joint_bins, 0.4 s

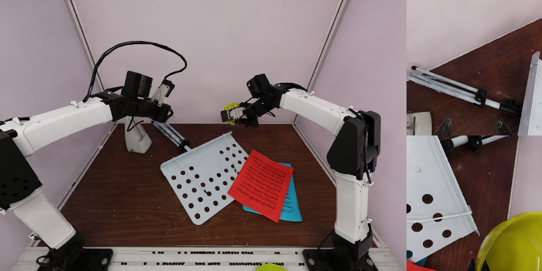R joints 28 116 114 -51 -11 -76, 454 -130 215, 43 43 -79, 82 16 54, 6. L joints -31 93 87 -27 -5 4, 427 162 287, 76 -36 -54, -49 -87 -10, 42. Camera -169 19 649, 78 0 -63, 0 -100 1

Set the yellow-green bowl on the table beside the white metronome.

145 145 152 119 128 106 0 122 158 164 123 145 144 110
